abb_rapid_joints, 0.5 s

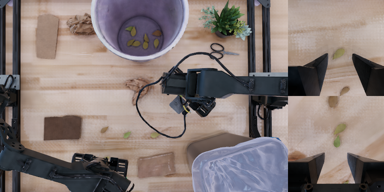R joints -5 94 61 -52 -6 -51, 8 -166 67, -10 9 -99, -69 -73 1, 44. L joints -31 123 93 -58 8 67, -230 113 40, -13 3 -99, 14 99 1, 44. Camera -12 -25 856, 2 -1 -100, -1 -100 1
T_ROB_R: MoveAbsJ [-5.2,94.1,60.6,-52.2,-6.3,-51.4], vmax, fine, tool0;
T_ROB_R: g_MoveTo 43.6;
T_ROB_L: MoveAbsJ [-30.7,123.2,93.4,-58.0,7.7,67.3], vmax, fine, tool0;
T_ROB_L: g_MoveTo 44.0;

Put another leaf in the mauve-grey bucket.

T_ROB_R: MoveAbsJ [-5.2,95.3,58.2,-48.6,-6.2,-51.2], vmax, fine, tool0;
T_ROB_R: g_MoveTo 43.8;
T_ROB_L: MoveAbsJ [-30.4,126.4,94.2,-57.8,8.2,83.5], vmax, fine, tool0;
T_ROB_L: g_MoveTo 43.8;
